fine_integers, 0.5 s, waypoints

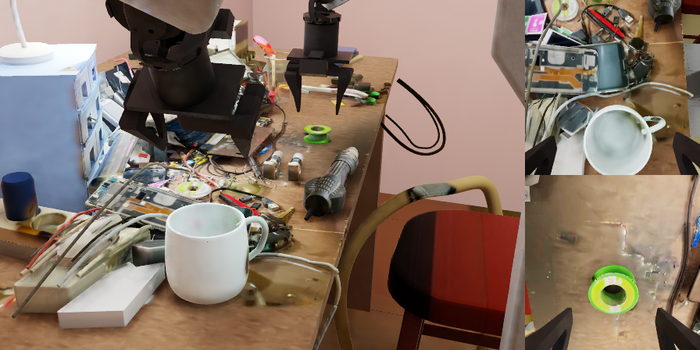R 416 -324 64, 0 2 -100, 99 13 1, 63. L 415 162 171, 5 -53 -85, -100 -8 -1, 89. Camera 124 810 439, 30 -87 -40, -94 -33 0
41635,-32357,6411,-20601,-23569,-305,6298,41484,16237,17077,19939,-18420,5808,8935

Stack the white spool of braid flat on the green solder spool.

43239,-25548,7745,-25002,-17019,-3201,6378,41486,16261,17078,19944,-18422,5803,8935
